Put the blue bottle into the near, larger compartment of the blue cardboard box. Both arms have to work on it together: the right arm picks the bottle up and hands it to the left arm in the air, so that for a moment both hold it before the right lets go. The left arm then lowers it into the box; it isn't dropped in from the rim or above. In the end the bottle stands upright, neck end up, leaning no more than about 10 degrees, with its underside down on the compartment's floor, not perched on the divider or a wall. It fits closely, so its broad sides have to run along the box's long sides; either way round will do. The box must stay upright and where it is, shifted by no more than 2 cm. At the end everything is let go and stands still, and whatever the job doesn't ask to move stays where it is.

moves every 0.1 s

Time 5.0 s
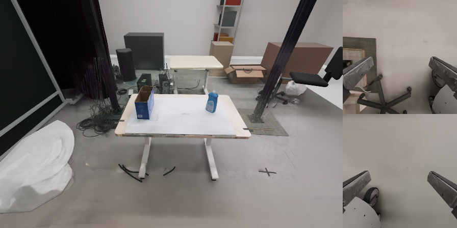C536 R601748272496598522600504501084e611641180 L379747252497597523600503499084e380633164 E500537

L504500503e501502502
R504499501 L515502512500501498500e502506509
R504499501 L531503525501501495500e505512519
R503499500 L547502538501501493500e509518528
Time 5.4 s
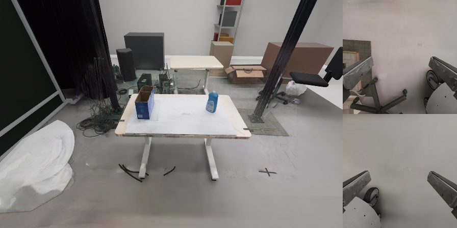C536 R601748273496598522600504501084e611641180 L389748260503597524600497500084e382636170 E500537

R502500500 L561499549501502491500e513522539
L574494559501503489500e517523548
L584486566501504489500e520523557
L592477572502505489500e524521565
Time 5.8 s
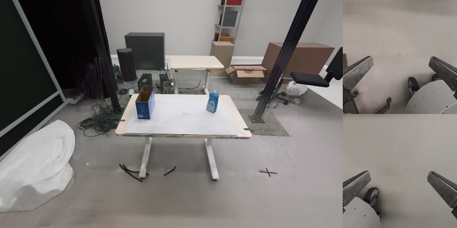C536 R601748273496597522600504501084e611641180 L423744286520595525598481496084e390645191 E500537

L597467575502507488500e527517572
L599455576502509489500e529511579
L598444575502510491500e531503584
L595435572503510493500e533495587
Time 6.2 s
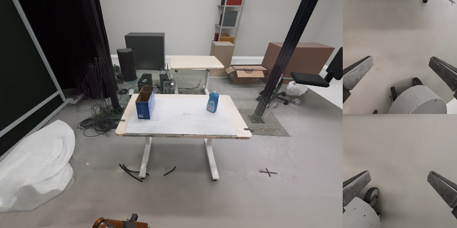C536 R601748273496597522600504501084e611641180 L467723318538590523592465483084e403648225 E500537

L589426568504511495500e534485588
L581419561504512498500e534475588
L572413556504512500500e534465586
L562410550505511502500e534456581
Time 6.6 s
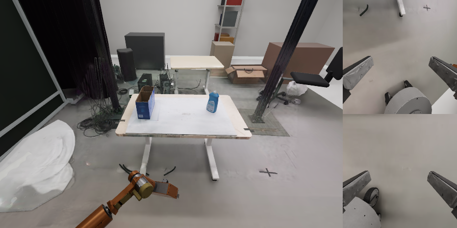C536 R601748273496597522600504501084e611641180 L501688342545587519586463466084e417637262 E500537

L552409545506509505500e532448574
L541410540507508507500e529442568
L532410536508506508500e526438559
L523413531508504508500e524436550
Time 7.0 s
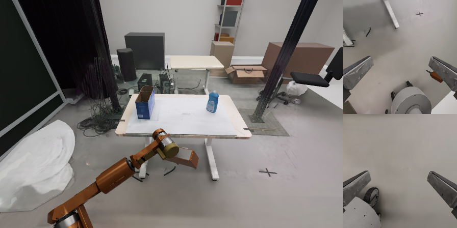C536 R601748273496597522600504501084e611641180 L519649357538590523585475454084e429612289 E500537

L515417527508503508500e520436542
L508423523507501509500e518437534
L504428520507500508500e516440526
L501436516507499507500e512447520
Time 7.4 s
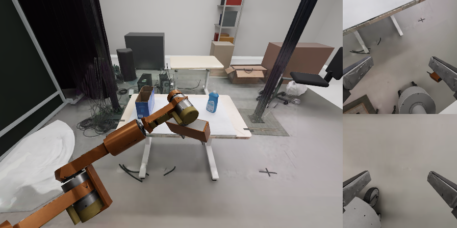C536 R601748273496597522600504501084e611641180 L523617365528591531586490450084e437587303 E500537

L498445513506498507500e509453515
L496456510505498505500e507462510
L496468508504499504500e503474506
L496483505502499503500e502485503
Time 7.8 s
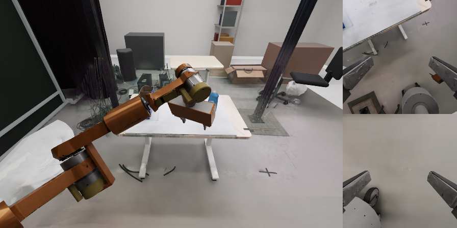C536 R601748273496597522600504501084e611641180 L523600368522590537588498452084e440572307 E500537

L497494503e500495501
L497501503
L497502502
L497502502
L497502502
L497502502
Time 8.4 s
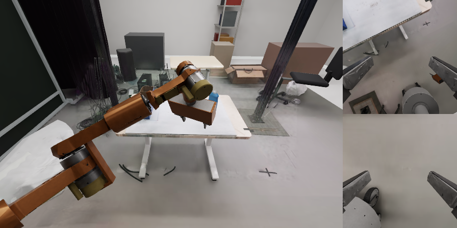C536 R601748273496597522600504501084e611641181 L523599368521591537588499452084e440571307 E500537

L498501502
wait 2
R499499502e500500501
R497497508501498502500e501501503
R494493515502497505500e502502506
R491489524504496507500e502504510
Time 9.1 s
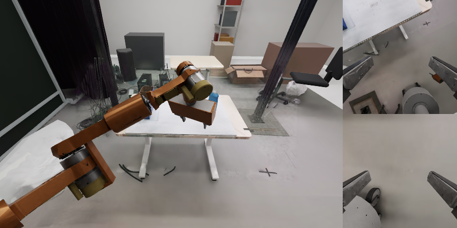C536 R599746277491597524600508505084e612641182 L523599369521591537588499452084e440571307 E500537

R488485531506494508500e503505513
R486480538507493509500e504505515
R485473544509492510500e504506518
R485466549512491511500e504506519
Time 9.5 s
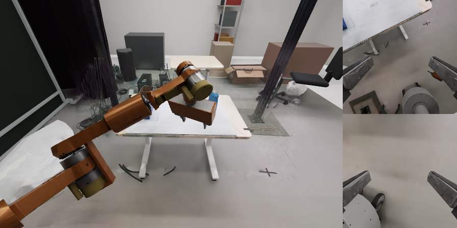C536 R593736294474590533596521519084e613644189 L523599369521591537588499452084e440571307 E500537

R486460553514490512500e505506521
R488453556517490511500e505506522
R490446557519491511500e505505522
R492441555521491511500e505505523
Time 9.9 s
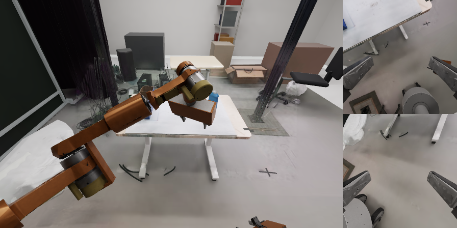C536 R587714318453573550587529540084e615646199 L523599368521591537588499452084e440571307 E500537

R496436554523491509500e505504523
R499432550524492508500e505503523
R503430546524494507500e505503522
R506432540523495506500e504502521
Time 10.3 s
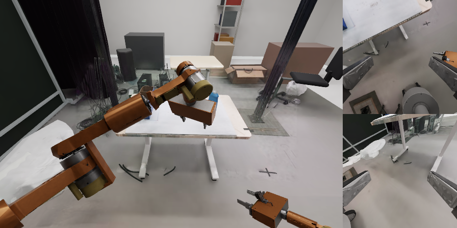C536 R587685339439545565578520559084e617647208 L523599368521591537588499452084e440571307 E500537

R508435534522496505500e504502520
R510439528521498504500e504501517
R511447521519498503500e503501514
R510458516515499502500e502500512
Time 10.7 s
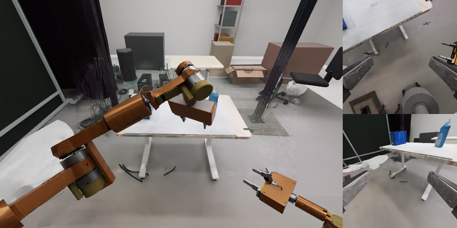C536 R592660350434520573575505566084e619648215 L523599368521591537588499452084e440571307 E500537

R508469511510500502500e502500509
R504482505506500501500e501500505
R501493502e500500502
hold
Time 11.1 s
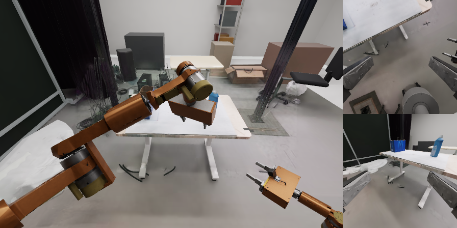C536 R593654352434514574575501566084e619648217 L523599368521591537588499452084e440571307 E500537

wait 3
B505499499
B510498500
B515498500
B518497501
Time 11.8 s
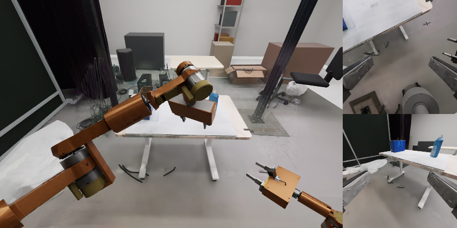C536 R593654352434514574575501566084e619648217 L523599368521591537588499452084e441571307 E500537

B519496501
B519496501
B519496501
B519496501
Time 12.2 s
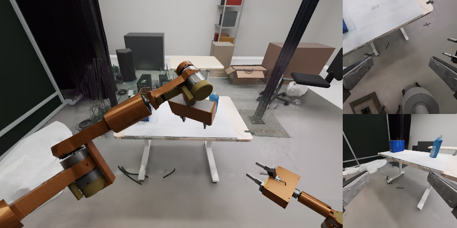C536 R593654352434514574575501566084e619648217 L523599368521591537588499452084e440571307 E500537

B519496501
B519496501
B519496502
B519496501
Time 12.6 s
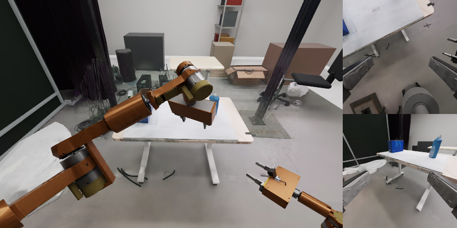C536 R593654352434514574575501566084e619648217 L523599368521591537588499452084e440571307 E500537

B519496502
B519496502
B519496501
B519496501
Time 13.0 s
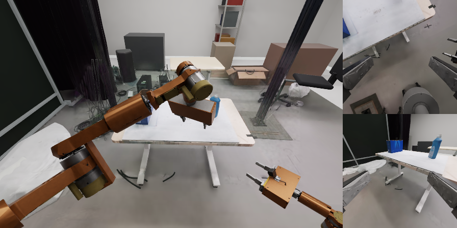C536 R593654352434514574575501566084e619648217 L523599368521591537588499452084e440571307 E500537

B519496501
B519496501
B519496501
B519496502
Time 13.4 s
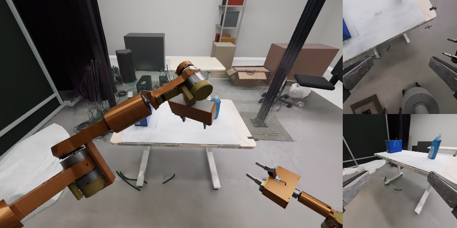C536 R593654352434514574575501566084e619648217 L523599368521591537588499452084e440571307 E500537

B519496502
B520496502
B520496501
B520496501
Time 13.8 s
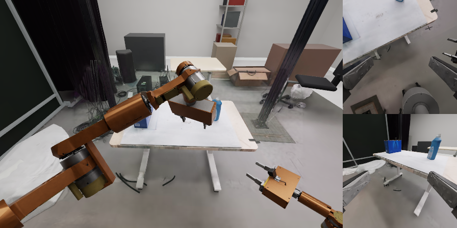C536 R593654352434514574575501566084e619648217 L523599368521591537588499452084e440571307 E500537

B519496501
B519496501
B519496502
B519496502
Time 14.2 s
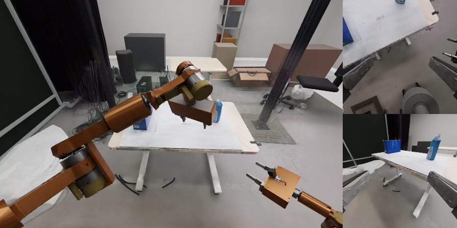C536 R593654352434514574575501566084e619648217 L523599368521591537588499452084e441571307 E500537

B519496502
B519496501
B519496501
B519496501
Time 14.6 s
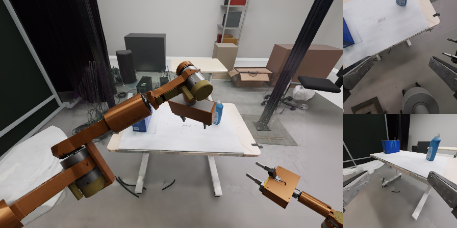C536 R593654352434514574575501566084e619648217 L523599368521591537588499452084e440571307 E500537

B519496501
B519496501
B519496502
B519496502
